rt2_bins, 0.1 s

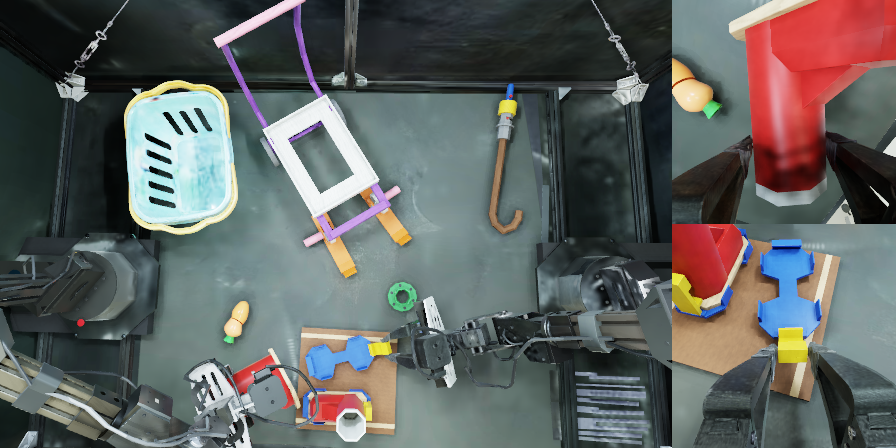R -109 -82 49, -22 84 -50, 97 26 1, 22. L -177 190 91, 14 -8 -99, -90 -43 -9, 48. Camera 3 7 866, 15 2 -99, 1 -100 -1

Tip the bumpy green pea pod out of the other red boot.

0 128 128 128 128 128 128 255 127 123 121 115 129 133 241
